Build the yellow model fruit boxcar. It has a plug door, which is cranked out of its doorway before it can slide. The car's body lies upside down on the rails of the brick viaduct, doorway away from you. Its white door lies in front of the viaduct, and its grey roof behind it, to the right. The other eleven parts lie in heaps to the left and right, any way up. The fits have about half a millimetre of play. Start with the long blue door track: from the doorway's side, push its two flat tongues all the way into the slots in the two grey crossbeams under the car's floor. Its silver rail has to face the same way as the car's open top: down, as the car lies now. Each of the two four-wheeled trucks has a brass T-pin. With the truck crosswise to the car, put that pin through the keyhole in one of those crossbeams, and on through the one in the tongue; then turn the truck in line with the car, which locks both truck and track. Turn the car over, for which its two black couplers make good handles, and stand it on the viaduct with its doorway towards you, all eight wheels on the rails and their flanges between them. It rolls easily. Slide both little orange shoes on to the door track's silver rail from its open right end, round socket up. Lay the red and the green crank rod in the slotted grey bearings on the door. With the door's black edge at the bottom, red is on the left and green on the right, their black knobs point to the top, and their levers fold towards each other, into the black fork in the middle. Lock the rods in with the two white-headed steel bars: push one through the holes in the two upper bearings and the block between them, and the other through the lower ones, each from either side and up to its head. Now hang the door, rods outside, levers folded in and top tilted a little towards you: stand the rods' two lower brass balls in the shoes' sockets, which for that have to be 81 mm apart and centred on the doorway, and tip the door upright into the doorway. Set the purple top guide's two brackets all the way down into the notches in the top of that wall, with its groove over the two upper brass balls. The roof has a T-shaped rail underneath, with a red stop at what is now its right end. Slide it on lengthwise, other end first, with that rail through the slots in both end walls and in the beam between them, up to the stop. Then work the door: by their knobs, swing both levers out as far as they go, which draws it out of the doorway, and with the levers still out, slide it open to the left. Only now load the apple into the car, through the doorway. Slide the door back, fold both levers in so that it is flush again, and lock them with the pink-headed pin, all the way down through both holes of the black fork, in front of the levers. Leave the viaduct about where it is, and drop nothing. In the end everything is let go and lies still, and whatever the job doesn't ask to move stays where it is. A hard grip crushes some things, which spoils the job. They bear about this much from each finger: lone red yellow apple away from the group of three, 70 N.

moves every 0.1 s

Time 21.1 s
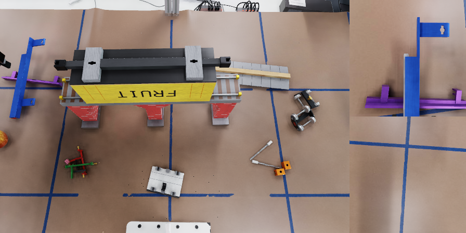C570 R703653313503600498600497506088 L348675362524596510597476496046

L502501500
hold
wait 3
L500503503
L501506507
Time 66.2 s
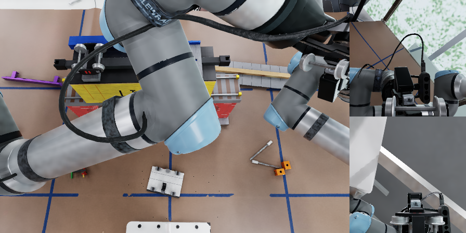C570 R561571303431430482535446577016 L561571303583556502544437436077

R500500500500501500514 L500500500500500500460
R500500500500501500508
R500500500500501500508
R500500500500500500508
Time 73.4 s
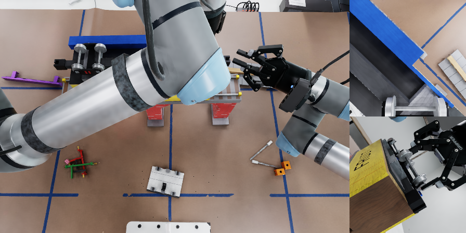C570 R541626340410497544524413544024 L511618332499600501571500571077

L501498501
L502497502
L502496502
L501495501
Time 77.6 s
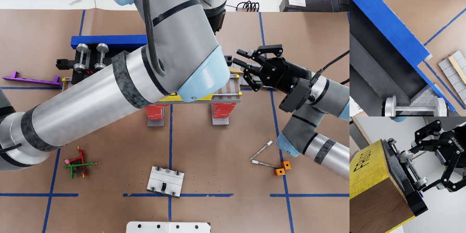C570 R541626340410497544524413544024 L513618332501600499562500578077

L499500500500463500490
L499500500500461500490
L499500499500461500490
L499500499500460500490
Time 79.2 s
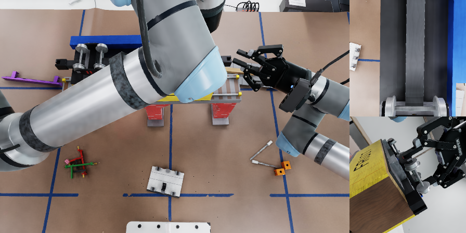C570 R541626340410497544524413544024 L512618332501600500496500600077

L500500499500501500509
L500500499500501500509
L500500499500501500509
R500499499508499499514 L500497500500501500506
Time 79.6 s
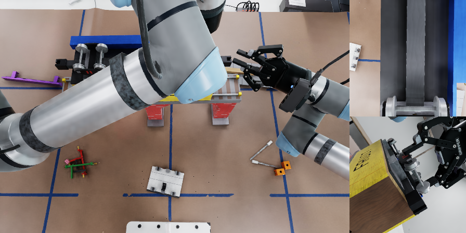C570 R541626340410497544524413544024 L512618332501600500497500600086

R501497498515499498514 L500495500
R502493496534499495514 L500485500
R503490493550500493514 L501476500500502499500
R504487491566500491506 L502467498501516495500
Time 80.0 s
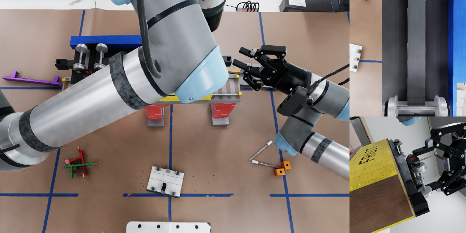C570 R541625339410491542520405522038 L512616331501600499498501600085

R505486489576500490500 L502461496502529491500
R506485488582500489500 L499461491505549486500
R507484488586501489500 L496463487508564482500
R508483488587501489500 L486468483511576481500
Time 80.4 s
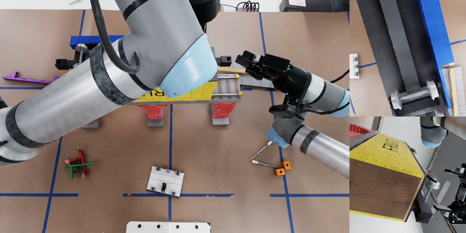C570 R542622337408475530511410458038 L512607329511599500533496594085

R507483488588501489500 L478470480513583480500
R507484488587501489500 L462475478515586481460
R507485488585500489500 L449479477516588482460
R506488490571500491500 L430487477516586483460
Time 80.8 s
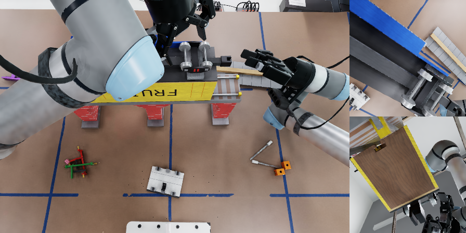C570 R544618334405470509504459409038 L505601324526596497584479550077

R506491492558500493500 L414494477515584484490
R504494495539500495500 L399502478512578485469
R503496498524500497500 L388508478509572486485
R502498499513500499500 L380513478505564485493
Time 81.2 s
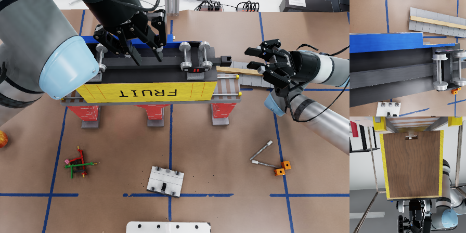C570 R545617332403474498503496400038 L484601319532594487594466490042

R501498500506500499500 L376517478502557484493
L374519476498549480500
L375520475496542476500
L381519476496535468500
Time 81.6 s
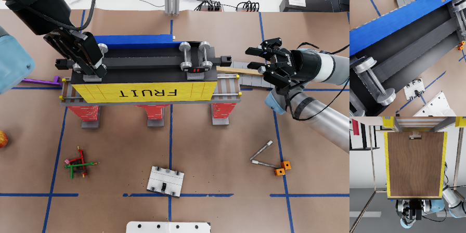C570 R545616332403475497503500400038 L455606313536589471575454453038

L390517478497528462500
L417512484498519467500
L432510493502514462500
L454507498505507469500
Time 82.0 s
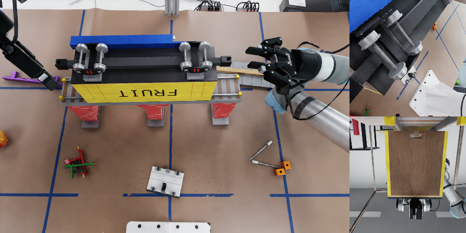C570 R545616332403475497503500400038 L434610309551576460552436443038

L464506501505506470500
L468507505509503470500
L472511511515501465500
L477511514517499468500
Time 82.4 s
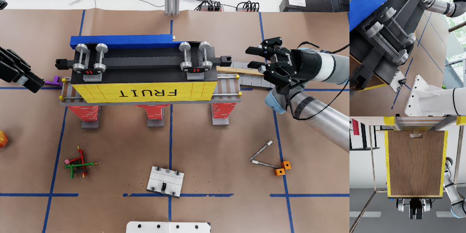C570 R545616332403475497503500400038 L425612309569561460528428437038

L476516524526497459500
L480523536539495452500
L483529545550493446500
L488535549559490447500
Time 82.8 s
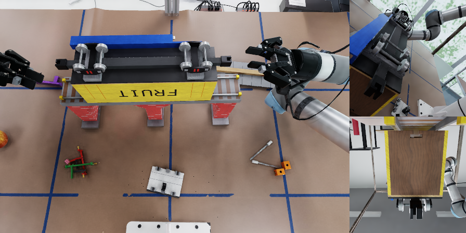C570 R545616332403475497503500400038 L421617316589538475503441419038

L492539552566487448500
L493536545560485458500
L493532537552485467500
L494523525536488478500
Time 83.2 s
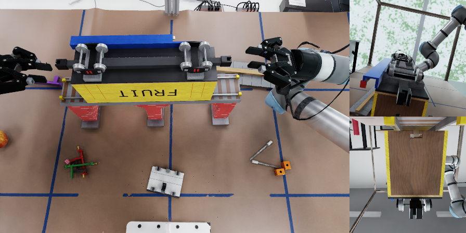C570 R545616332403475497503500400038 L421624325599511495497481402038

L495515515522492487500
L496508508512495493500
L498504505506497497500
L498502503503498499500
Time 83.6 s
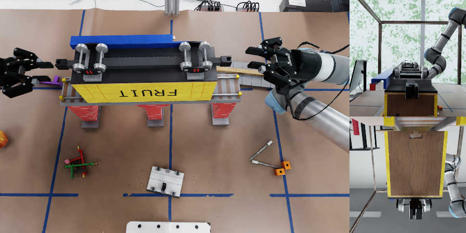C570 R545616332403475497503500400038 L420627329600500503503500400038

L499501502
hold
hold
hold
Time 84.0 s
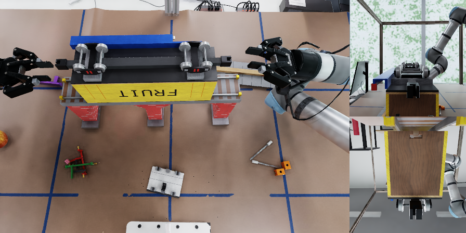C570 R545616332403475497503500400038 L419628329600500504504501400038

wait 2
R497502500 L502497500
R494504500 L505494500
R487510500 L510487500
R480513500 L516479500
R475514500 L520476501500501499500
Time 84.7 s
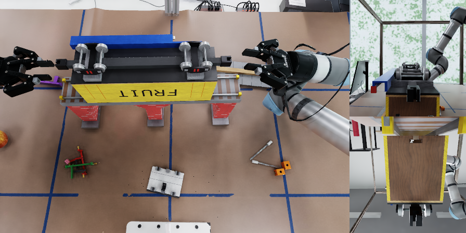C570 R543618332403475497503500400038 L421626329600501504504500400038

R472514500 L522476501
R473509500 L523480501
R474505500 L523485501
R477501500 L522490500
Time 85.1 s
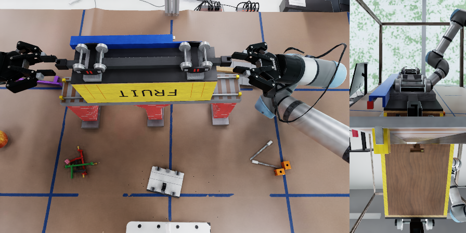C570 R537621332403475497503500400038 L425622330600500503503500400038

R478498500 L522494500
R482497500 L519496500
R485496500 L515497500
R490496500 L511498500
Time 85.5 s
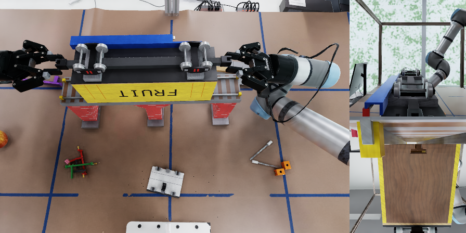C570 R533621332403475497503500400038 L430621330600500503503500400038

R493497500 L507498499
R496498500 L505498499
R497498500 L503498499
R498498500 L502498499
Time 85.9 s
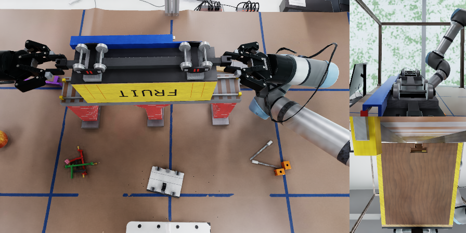C570 R532621332403475497503500400038 L431620330600500503503500400038

R498498500 L502498500
R498498500 L501499500
hold
hold
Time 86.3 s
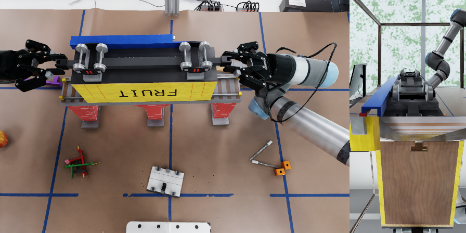C570 R531620332403475497503500400038 L432620329600500503503500400038

hold
hold
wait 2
R501501500500500500462 L499501500500500500462
R501501500500500500462 L499500500500500500462
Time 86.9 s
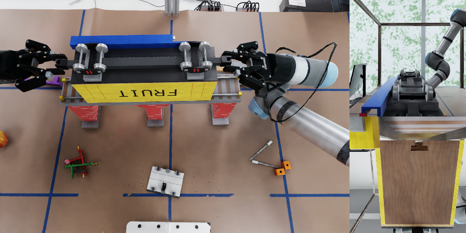C570 R531620332403475497503500400038 L432620329600500503503500400038

R501501500500500500462 L499500500500500500462
hold
R500500500500500500472 L499501500500500500478
R500500500500500500479 L499501500500500500479
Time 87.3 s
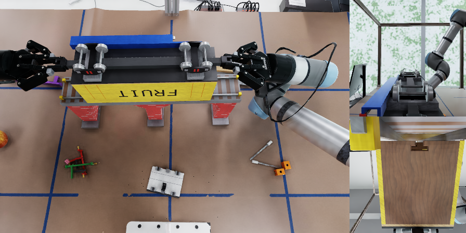C570 R531620332403475497503500400022 L432620329600499503503500400021

R500500500500500500479 L499501500500500500479
R500500500500500500479 L499501500500500501479
R500497500 L499497500
R500493500 L499493500
R499487500492500500490 L498487500492500500490
R498481500485500500490 L498481500484500499490
R497480501472500500490 L496479501471500499490
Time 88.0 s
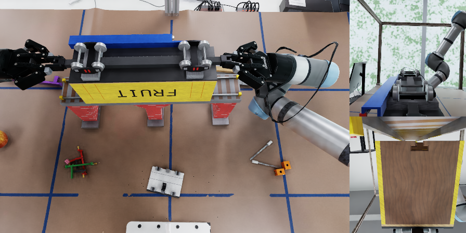C570 R530618331403475499503494400022 L431618329600500503503494400021

R495481502461500499490 L495480500461500498490
R494486501453500499490 L493485500453500498490
R493491501448501499490 L492490500448500498490
R493495500446501498490 L492493500446500498490
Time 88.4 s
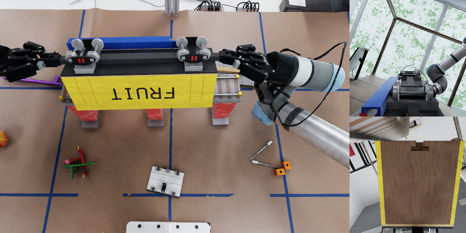C570 R529615332403477507503459409022 L430615329600500503503459409021

R492497500444501498490 L492495500445500498490
R492501500444501498490 L492500499444500498490
R492505500444500499490 L492503499444500498490
R492510500444500499490 L492509499444500498490
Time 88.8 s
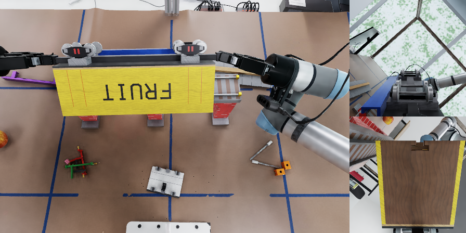C570 R527615332403485517501422437022 L428615329600500503502422438021

R492515500444500499490 L492513500444500498490
R492517500444501499490 L492516500444500498490
R492519499443501498490 L492519499444500498490
R492520499443501498490 L492520499444500498490
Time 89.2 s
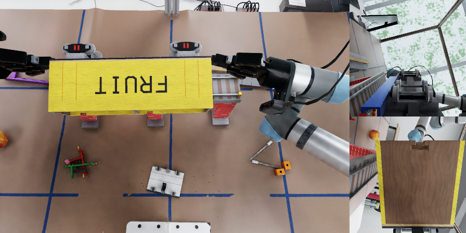C570 R525619332403495522500402480022 L426619329600500503501402480021

R492521499443500498490 L492520499444500498490
R492521499444500498490 L492521499444499498490
R492521499444500498490 L492521500444499498490
R493520499444501498490 L492520500444499498490
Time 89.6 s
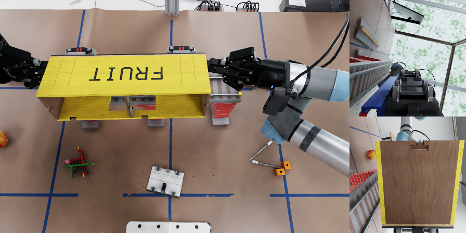C570 R523625331403507522499404527022 L423624329600501503500404527021

R493520499444501498490 L493520500444500497490
R493519499444501498490 L492520500444500497490
R492519500444501498490 L492520500444500497490
R492519500444501498490 L492520500443500498490
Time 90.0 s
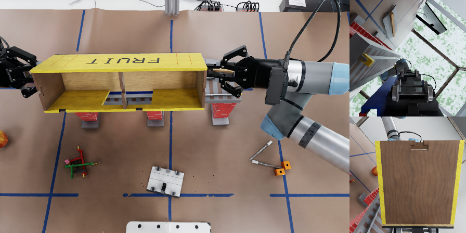C570 R521630331403518516497427568022 L422629329600500503498426568021

R492519500444501498490 L492520500443500498490
R492519500444501498490 L492520500443500498490
R492519500443501498490 L492520499443500498490
R493519500449500499490 L493521499448500498490
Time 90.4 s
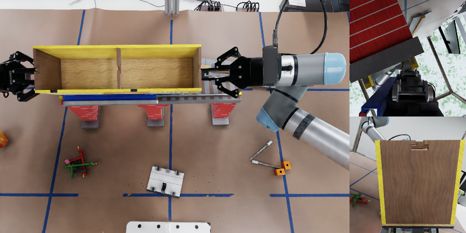C570 R519636330403525506497466594022 L419634329600501503498466594021

R494519501454500499490 L494521499454500498490
R496518501467500499490 L496519500467500498490
R498516501479500499490 L498518500479500499490
R499511502488500499490 L499513500488500499490
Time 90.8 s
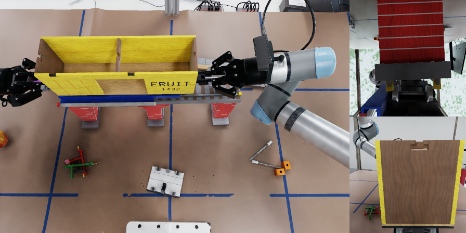C570 R517640330404526498497496600022 L418639329600500503497496600021

R500506502494500500490 L500508500494500500490
R500503501 L500504500
hold
hold
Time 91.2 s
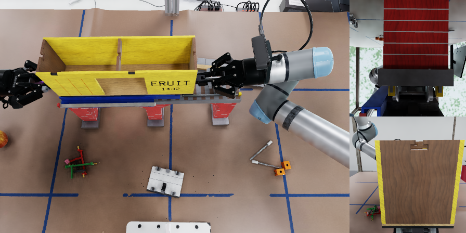C570 R517642330404526497497500600022 L418641328600501503497500600021

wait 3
R501499502 L500501501
R501500502 L500501502
R501500502 L500503502
R501501502 L500503502500499499490
R500501502 L500503501
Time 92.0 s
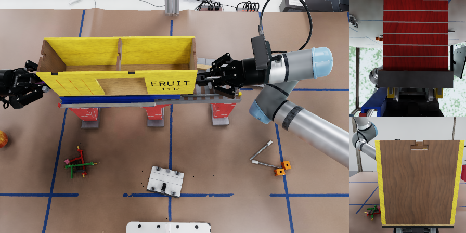C570 R517642331404526497497501600022 L418641329600501503497500600021

R500502502 L500503501
R500502501 L500503501
L500503501
L500502501
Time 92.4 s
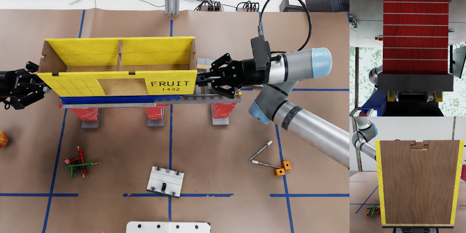C570 R517643331404526497497501600022 L418642329600500503497500600021

hold
hold
hold
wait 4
R501499501501500500518
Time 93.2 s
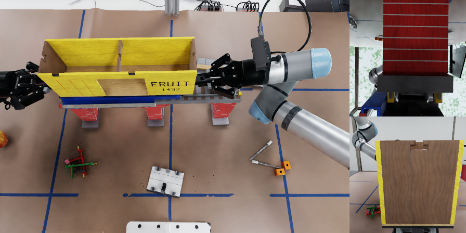C570 R517643331404526497497501600022 L418643329600500503497500600021

R501499501501500500518
R501499501501500500518
R500499501500500500518
R503498501500501500516
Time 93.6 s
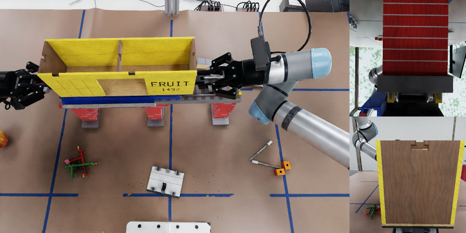C570 R517643331404526497497500600039 L418643329600500503497500600021

R506497501
R516494501
R527492502
R538492495496504499500
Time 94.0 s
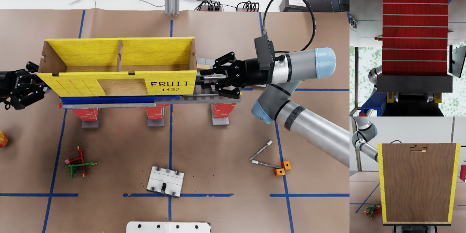C570 R520642331404526497497500600039 L418643329600500503497500600021

R547493487492507499500
R552498466480518498500
R555503447469528497500
R559506428459539494500
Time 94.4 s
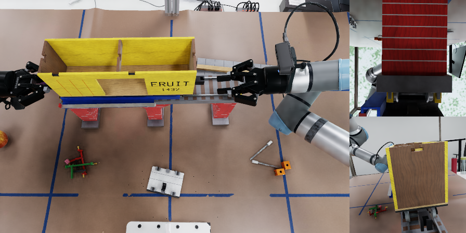C570 R532642324404528506510514598039 L418643329600500504496500600021

R562508415452546491500
R567513409450552486504
R572518407450556481500
R575531411456556476500
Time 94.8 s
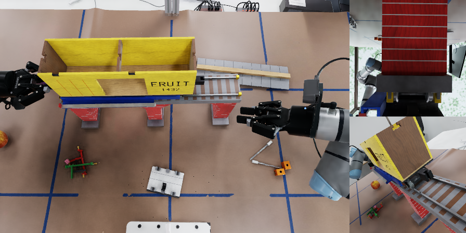C570 R547646303415545529550548572040 L418643329600500504496500600021

R578542415461554471500
R579554421470547467500
R578563425477540464500
R578569428486532463500
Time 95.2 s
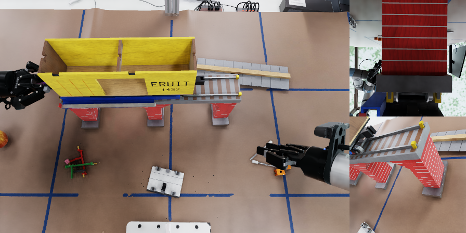C570 R565659283446574541584546529043 L418643329600500504496500600021

R577573429493525462500
R576571430500517462500
R574568430506510463500
R562553441508504469500
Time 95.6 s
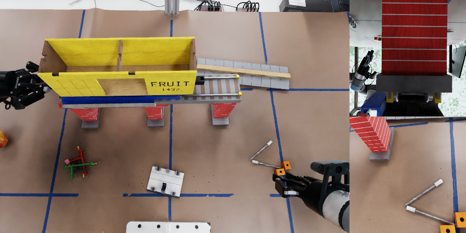C570 R583678266480587545598517511043 L418643329600500504496500600021

R551540451509500475500
R534524467507498484500
R520513480505498490500
R511506490503498495500
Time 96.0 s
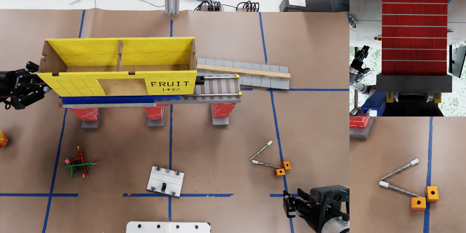C570 R593685256494586550599500512043 L418643329600500504496500600021

R505502495502499497500
R503501498
hold
hold
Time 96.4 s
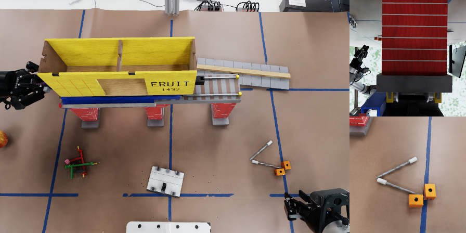C570 R594686255495586551599498513043 L418643329600500503497500600021

hold
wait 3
R499501505
R499503509
R498508520
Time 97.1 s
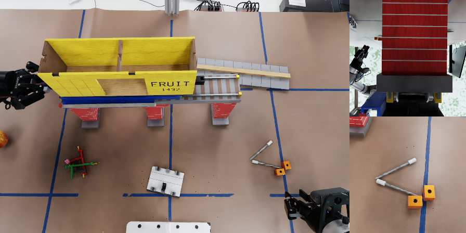C570 R594686256495586551599498513043 L418643329600500503497500600021

R496512529500501501500
R495518534
R495522537
R495525533
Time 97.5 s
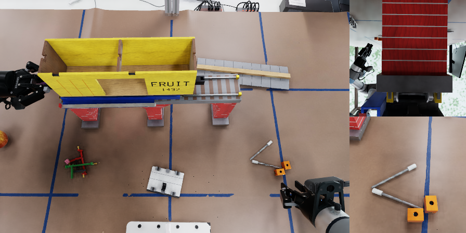C570 R593690264495586551599498512043 L418643329600500503497500600021

R496527529500500501500
R496525522
R497523517
R497517512
